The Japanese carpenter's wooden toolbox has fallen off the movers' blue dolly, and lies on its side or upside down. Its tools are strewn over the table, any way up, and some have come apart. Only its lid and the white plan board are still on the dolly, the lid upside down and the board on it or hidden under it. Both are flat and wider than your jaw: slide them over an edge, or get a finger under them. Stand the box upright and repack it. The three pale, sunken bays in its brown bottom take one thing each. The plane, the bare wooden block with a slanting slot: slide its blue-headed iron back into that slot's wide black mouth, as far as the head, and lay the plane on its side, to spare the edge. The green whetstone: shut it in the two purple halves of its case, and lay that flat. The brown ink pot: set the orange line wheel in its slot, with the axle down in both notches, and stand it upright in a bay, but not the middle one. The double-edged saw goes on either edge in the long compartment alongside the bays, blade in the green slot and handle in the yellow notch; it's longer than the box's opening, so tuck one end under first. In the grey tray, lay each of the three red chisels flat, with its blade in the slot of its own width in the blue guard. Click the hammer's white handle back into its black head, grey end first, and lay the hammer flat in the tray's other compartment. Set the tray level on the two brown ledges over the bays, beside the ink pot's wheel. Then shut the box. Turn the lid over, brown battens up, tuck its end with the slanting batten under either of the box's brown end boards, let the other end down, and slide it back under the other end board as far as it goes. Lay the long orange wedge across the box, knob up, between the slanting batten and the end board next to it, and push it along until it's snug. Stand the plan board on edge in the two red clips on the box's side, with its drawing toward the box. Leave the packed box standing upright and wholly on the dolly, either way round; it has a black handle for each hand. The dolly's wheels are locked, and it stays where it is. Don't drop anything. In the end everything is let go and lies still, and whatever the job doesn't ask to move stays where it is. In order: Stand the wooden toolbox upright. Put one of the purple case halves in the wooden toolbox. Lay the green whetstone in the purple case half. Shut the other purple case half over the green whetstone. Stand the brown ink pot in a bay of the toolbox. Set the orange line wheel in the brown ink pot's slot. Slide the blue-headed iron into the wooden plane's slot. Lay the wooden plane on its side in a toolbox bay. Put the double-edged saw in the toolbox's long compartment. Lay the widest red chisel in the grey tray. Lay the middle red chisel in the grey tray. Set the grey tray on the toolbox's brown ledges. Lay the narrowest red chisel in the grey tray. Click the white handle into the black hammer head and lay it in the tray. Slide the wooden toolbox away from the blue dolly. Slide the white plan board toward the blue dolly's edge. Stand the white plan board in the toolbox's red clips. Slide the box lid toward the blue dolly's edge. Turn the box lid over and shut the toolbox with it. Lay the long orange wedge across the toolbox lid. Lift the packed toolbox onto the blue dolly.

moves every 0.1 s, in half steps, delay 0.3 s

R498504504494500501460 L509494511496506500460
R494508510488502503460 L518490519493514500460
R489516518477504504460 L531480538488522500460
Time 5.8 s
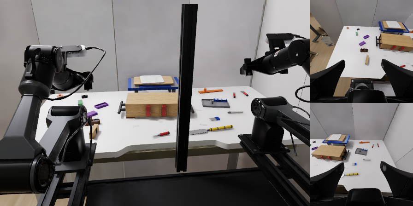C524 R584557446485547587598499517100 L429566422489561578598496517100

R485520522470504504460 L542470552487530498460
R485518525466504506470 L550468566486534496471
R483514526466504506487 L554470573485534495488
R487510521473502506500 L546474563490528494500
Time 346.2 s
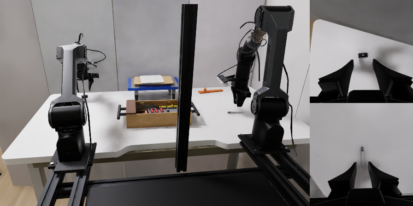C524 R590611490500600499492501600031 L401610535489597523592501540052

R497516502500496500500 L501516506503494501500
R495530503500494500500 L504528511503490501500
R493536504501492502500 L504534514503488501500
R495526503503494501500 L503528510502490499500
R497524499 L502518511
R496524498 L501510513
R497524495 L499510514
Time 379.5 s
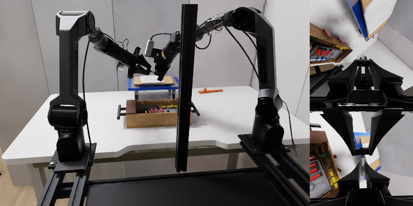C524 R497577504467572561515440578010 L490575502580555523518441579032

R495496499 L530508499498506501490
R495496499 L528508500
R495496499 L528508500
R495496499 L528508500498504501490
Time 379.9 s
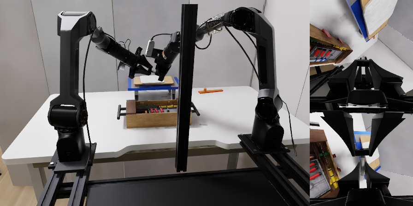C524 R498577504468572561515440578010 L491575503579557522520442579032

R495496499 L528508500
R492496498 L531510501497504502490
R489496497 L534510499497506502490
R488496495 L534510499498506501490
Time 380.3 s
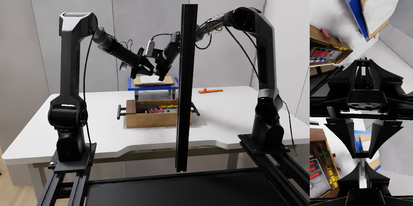C524 R498577505469572562515440578010 L493576503579557521521442579032

R487494494500496504490 L536512498498506501490
R484494493500494504490 L539514496498506501490
R484494493500494504490 L539514496496506500490
R482494492500494504490 L536512495
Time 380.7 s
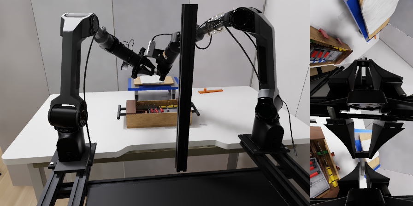C524 R500578505470572562516440578010 L494576504579558520523442579032

R478492490501494506490 L533510493
R477492488501494506490 L532510491
R477492488501492506490 L532510491
R475490489501492506490 L532510491
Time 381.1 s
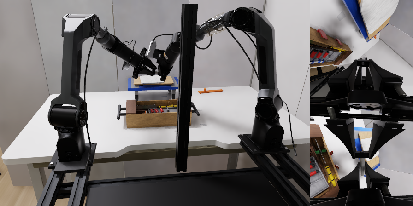C524 R501578506471573562516440578010 L495577505578559520523443579032

R475490489501492506490 L530508492
R475490489501492506490 L530508492
R475490489501492506490 L530508492
R475490489501492506490 L521504492499502498490
R475490489501492506490 L513502490
R475490489501492506490 L506500490500502496490
R475490489501492506490 L501498490
R479490491501494506490 L498496489501500495490
R485492495 L497496490
R492494498 L503498494
R497496499 L502496496500498496490
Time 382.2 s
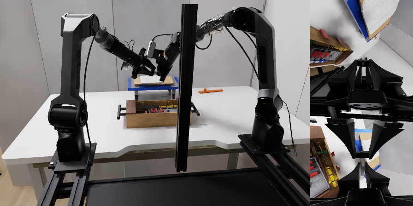C524 R499578505469572562515440578010 L494577504579559520523443579032

L501496497
R503496501 L501496497
R505498504 L497494499501500495490
R506500503 L495492499
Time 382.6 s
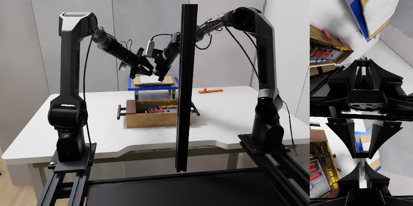C524 R497578504466572561515440579010 L492576503579558521522442579032

R509500504 L495494499
R512504505 L497496499
R512504505
R512504505 L503498501
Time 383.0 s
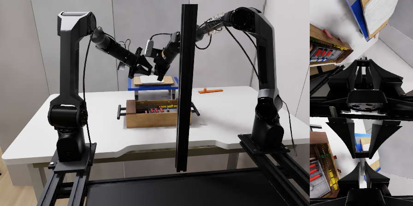C524 R496577504465571561514440578010 L490575502580557521521442578032

R512504505 L503498501
R512504505 L503498501
R512504505
R509504504
R508506502
R508506502
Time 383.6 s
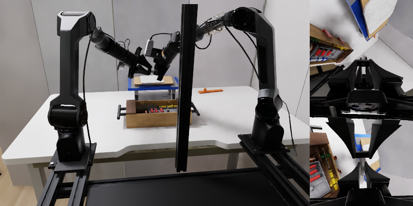C524 R496576504464571561515440578010 L490575502580556521521441578032

R507506500
R504506500
R504506500
R503504501
R503504501
R502504499
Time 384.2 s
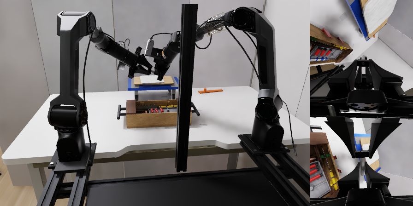C524 R496576504465571561515440578010 L491575502580556521520441578032

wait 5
L506502499
L512504500
L514506501
L517506502
L513504502
R496498500 L510502501
R496496500 L507500500
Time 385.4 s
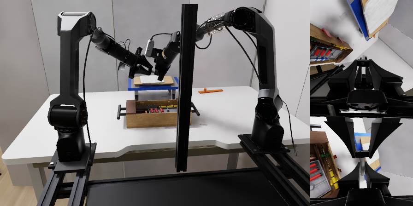C524 R497577504466571561515440579010 L491575502580556521520441579032

R496496500 L507500500
R496498500 L507500500
R496496500 L507500500
R496498500 L507500500
R497498502 L504500500
R496498500 L503500498
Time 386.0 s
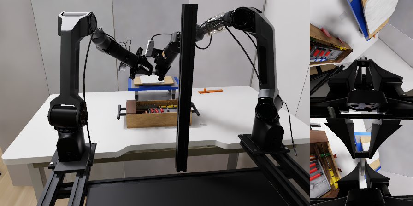C524 R497577504467572561515440579010 L492576502580556521520441578032

R496498500
R496498500
R496498500
R496498500
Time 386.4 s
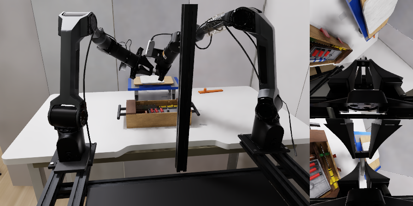C524 R498577504467572561515440578010 L492576503580556522520441578032

R496498500
R497498499
R497498499
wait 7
L502500499498500501514
L502500499498500501513
L502500499498500501510
R507502500 L489502509
R511504503500504496490 L483502514
R511504503500504496490 L483500514
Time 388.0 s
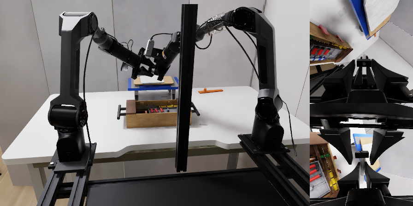C524 R496576504464571561515440578010 L495576501581556519521442579043

R511504503500504496490 L486500512
R508502502 L492500509
R505502501 L495498507
L497498506
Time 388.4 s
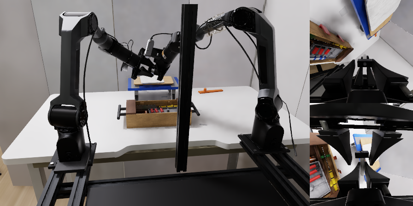C524 R496577504465571561515440578010 L494576501581556519521443579043

L492494502
L487492501
L477486497
L472478491
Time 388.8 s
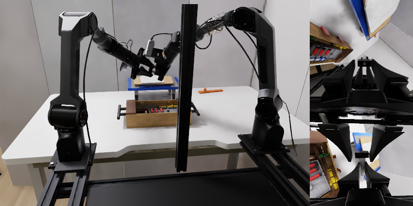C524 R497577504466571562515440578010 L493576502580556520521442579043

L465466483
L458458476
L471468478
L486482480
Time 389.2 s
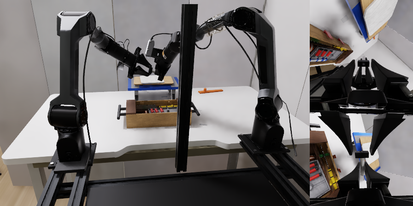C524 R497577504466571562515440578010 L489575503579557522519442579043

L500492484
L504494484
L507492484
L507492484
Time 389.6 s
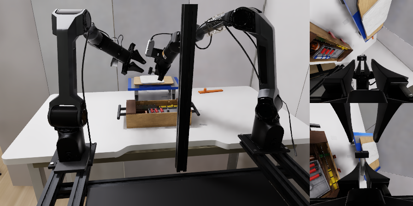C524 R497577504466571562515440578010 L483571502579557523519442579043

L506494487
L502498492
L501500495
hold
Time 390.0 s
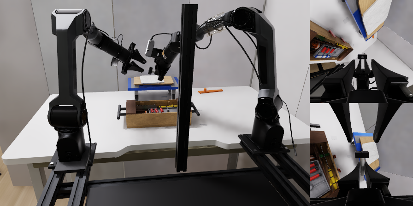C524 R497577504466571562515440578010 L484570501580556522520442579043

hold
hold
hold
R503504494496506500490 L494504494503504505500
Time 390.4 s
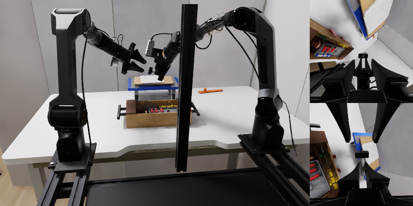C524 R497577504466571562515440578010 L484570500580556521520442579043

R505506488492512502490 L488508486506508510500
R511512482486522504490 L475514477510514517500
R514514476481528507490 L467518471513518522500
R518516471474536508490 L457522462517522529500
R519516468473540509490 L451524459519524533500
R519516466471544510490 L447526457520526535500
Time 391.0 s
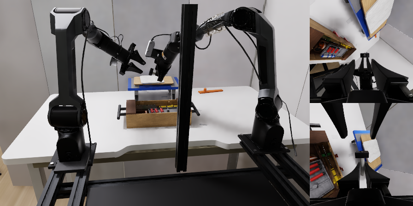C524 R499578502470574561521443579010 L482571497578560519527441576044

R519520466471544510490 L445528458520526535500
R519522466470544508490 L445528458520526535500
R520524463470542508490 L446528459522526534500
R521524465470544508490 L447528461523526535500
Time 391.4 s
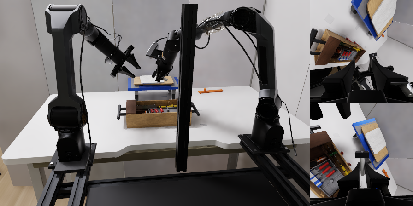C524 R502580497481581556540454579010 L475574490568571515548441565044

R521524465470544508490 L444528463523526535500
R521524465470544508490 L443526466524524537500
R520526463470544508490 L442526469524524537500
R520526463468544509490 L443526470526524536500
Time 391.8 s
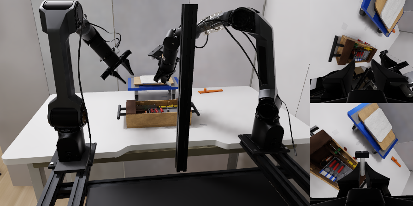C524 R506583492490588547561468573010 L467578481557581511568446550044

R520524463468544509490 L445526469526526536500
R520524463469544506490 L445526469526526536500
R520524463469544506490 L445524469526526536500
R520522463469544506490 L445524469526524536500
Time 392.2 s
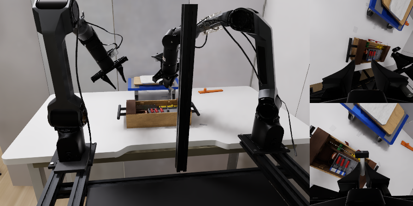C524 R510587486496594534577481560010 L459582473542590513584456532044

R520522463470544508490 L446522471526526536500
R522524462469544506490 L446522471526526536500
R524526461469544506490 L447522473526526536500
R520542463472536504490 L451520475524524533500
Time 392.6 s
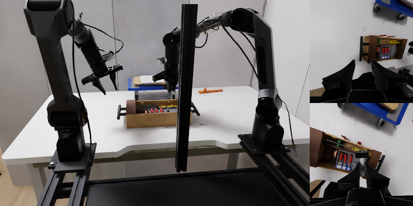C524 R513590480499598520590492542010 L450586466527594519594470515044

R515552470477528504490 L458514483521520527500
R508554477483520503490 L464510491518516522500
R502540487490512503490 L475504501513510515500
R498536492495508503490 L481502504510508510500
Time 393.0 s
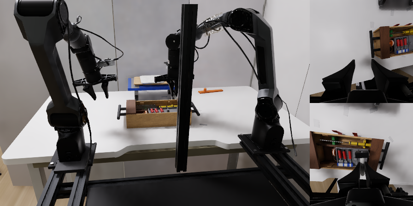C524 R517594475499600507598499521010 L442590459513596526599487499044

R497534495 L485502506509506508500
R498534497 L487502505509504508500
R498532497 L488500507509504508500
R498528497 L488500507508504507500
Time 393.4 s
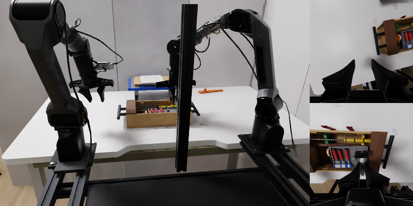C524 R518600473499600503599500515010 L439591456508595529599494491044

R498528497 L489500509508504507500
R497528495496500500490 L491500508507502505500
R499526494 L491500508508502507500
R500520496 L492498509507502505500
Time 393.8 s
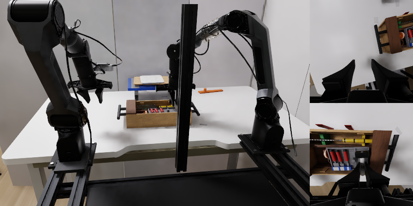C524 R517603473499600503599501515010 L437591455505595531599498489044

R500514496 L494498510506502503500
R500512496 L495496512505500501500
R500510496 L498496513507500500500
R501510497 L498496513507500500500
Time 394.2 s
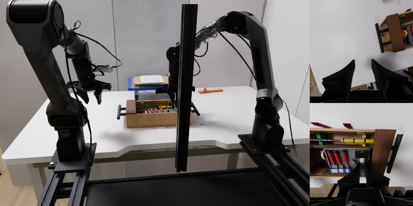C524 R517606472499600502599500515010 L436592454504595532599501487044

R502508496 L498498513
R501506497 L499498510
L499498505
hold
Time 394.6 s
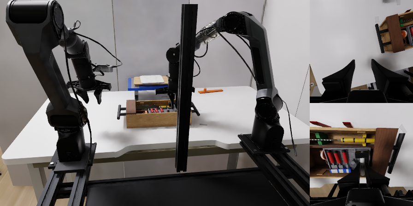C524 R517606472499600501599501514010 L436592455503594533599501487044

hold
hold
hold
hold
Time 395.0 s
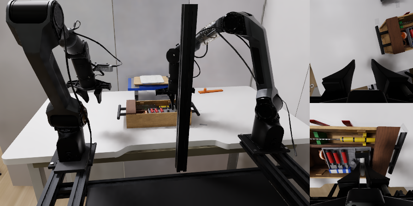C524 R517607472499600501599501514010 L436591456503594535599501487044

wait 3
R502500503
R503502505500504500490
R502504503
R501506502
R500508500
R500508500
R500510500
R500510500
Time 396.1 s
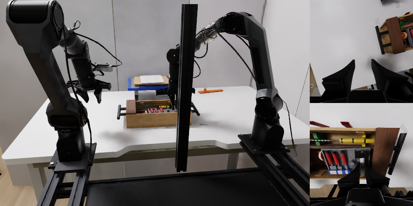C524 R517608472499600501599501514010 L436591456503594535599501487044

R500510500
R501512502
R501508502
R500504500
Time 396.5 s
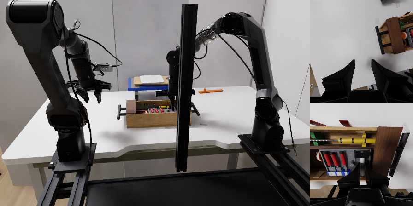C524 R517609472499600501599501514010 L436591456503594535599501487044

hold
hold
R500500500500502500514
R500500500500502500506
